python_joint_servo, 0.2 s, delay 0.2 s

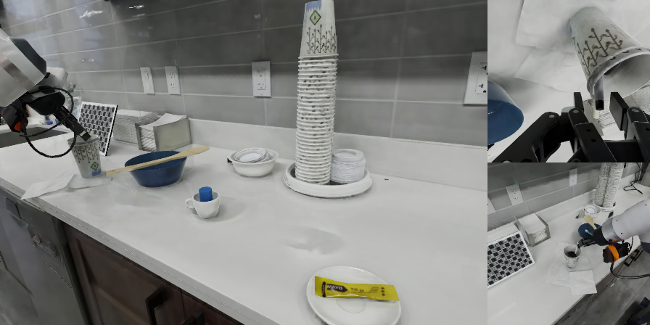R joints 4 1 22 -138 -56 172 93, 523 309 152, 57 18 -80, 12 95 30, 34. Camera 130 -582 336, 75 57 -34, 59 -80 -6
arm.servo_j([0.073, 0.024, 0.383, -2.413, -0.981, 3.011, 1.626])
arm.gripper.move(0.034)

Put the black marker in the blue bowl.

arm.servo_j([0.058, 0.060, 0.396, -2.375, -0.994, 3.008, 1.630])
